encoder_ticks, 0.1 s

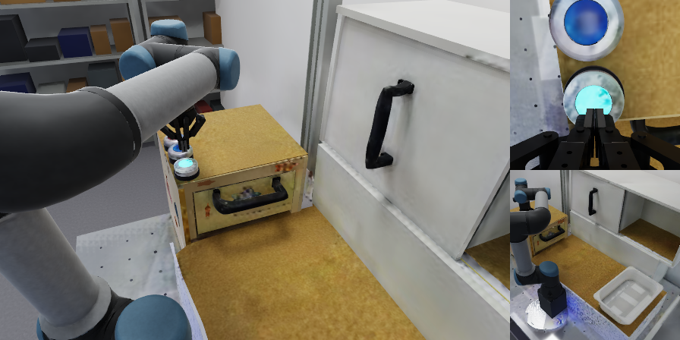R joints -127 -98 103 -95 -89 -31, 151 431 317, 0 1 -100, 100 -9 0, 1. Camera 40 -358 768, 30 77 -57, 93 -37 0
606,937,3216,962,1030,1691,1

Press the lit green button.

613,942,3211,968,1025,1695,0
